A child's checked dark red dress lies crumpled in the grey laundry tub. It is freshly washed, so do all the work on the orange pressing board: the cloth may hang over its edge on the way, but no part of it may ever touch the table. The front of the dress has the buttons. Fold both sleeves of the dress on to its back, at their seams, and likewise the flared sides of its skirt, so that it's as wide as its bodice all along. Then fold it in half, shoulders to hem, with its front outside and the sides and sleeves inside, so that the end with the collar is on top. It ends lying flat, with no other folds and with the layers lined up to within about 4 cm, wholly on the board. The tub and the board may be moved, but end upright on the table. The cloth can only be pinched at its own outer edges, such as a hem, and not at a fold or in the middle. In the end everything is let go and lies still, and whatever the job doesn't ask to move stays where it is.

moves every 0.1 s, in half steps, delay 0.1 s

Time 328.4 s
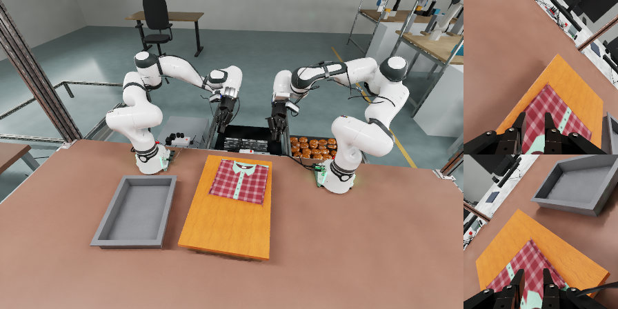C543 R481664470477558422445558560026e381618552 L550663454484557419424441473026e680604499

hold
hold
hold
hold
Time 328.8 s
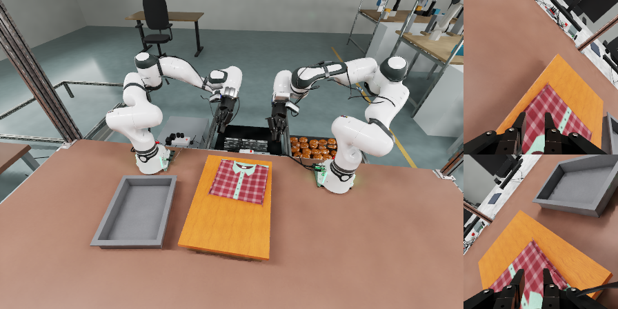C543 R481663470477557421445559559026e381619552 L550663454484557419424441473026e680604499

hold
hold
hold
hold
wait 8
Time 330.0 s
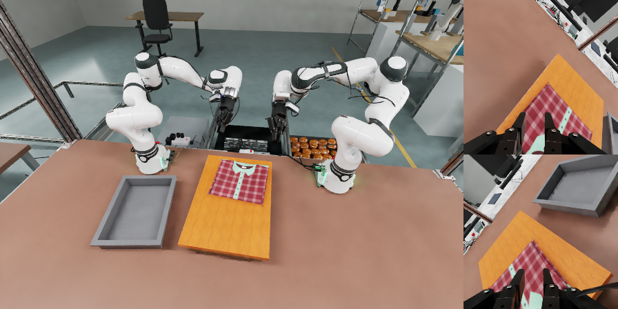C543 R481663470477557421445559559026e381619552 L550663454484557420423442473026e680604499

done
